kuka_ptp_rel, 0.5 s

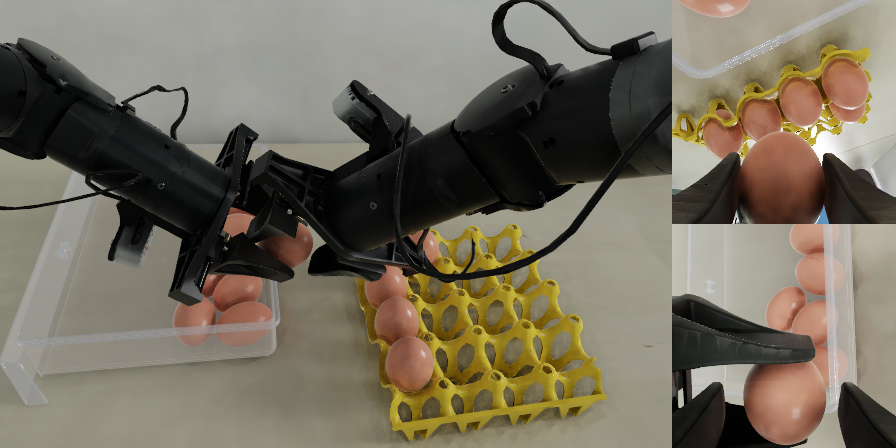R joints 34 107 -66 68 23 -19, 351 35 143, 33 65 -68, 7 -74 -67, 60. L joints -15 112 -70 -61 53 -47, 359 45 132, 6 -73 -68, 94 -19 29, 42. Camera 14 3 457, 75 -1 -66, -1 -100 1

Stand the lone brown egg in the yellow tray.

R: PTP_REL {A1 0.36, A2 0.43, A3 -0.32, A4 0.07, A5 -0.29, A6 0.12}
R: GRIP(45.4)
L: PTP_REL {A1 -0.29, A2 -0.27, A3 0.43, A4 -0.66, A5 -0.32, A6 0.68}
L: GRIP(35.9)
